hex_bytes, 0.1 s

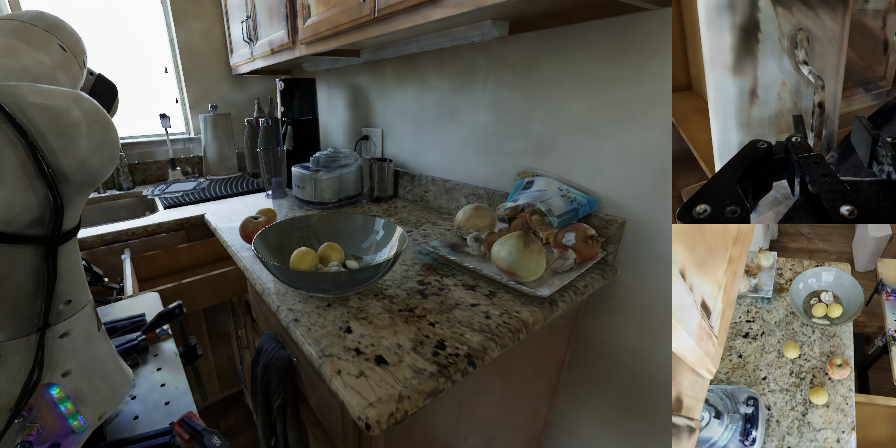R -626 471 750, 69 58 44, -48 82 -31, 40. Camera 348, -1 36 93, 100 3 0

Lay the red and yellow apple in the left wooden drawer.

8008008008008008008B8
